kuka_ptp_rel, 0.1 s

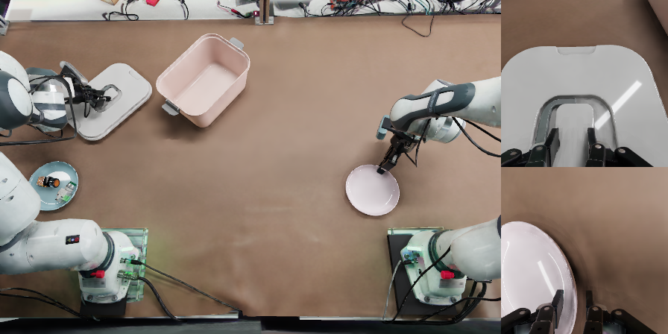R joints 17 10 -6 -152 28 138 -74, 290 -414 22, -40 23 -88, 76 -45 -47, 26. L joints 8 29 11 -122 -80 142 128, 588 630 38, 42 -43 -80, -68 -74 4, 32. Camera -46 37 1051, 32 2 -95, 0 -100 -2

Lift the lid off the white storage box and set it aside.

R: GRIP(26.5)
L: PTP_REL {A1 -0.07, A2 0.04, A3 0.08, A4 0.09, A5 0.45, A6 -0.04, A7 -0.48}
L: GRIP(20.1)
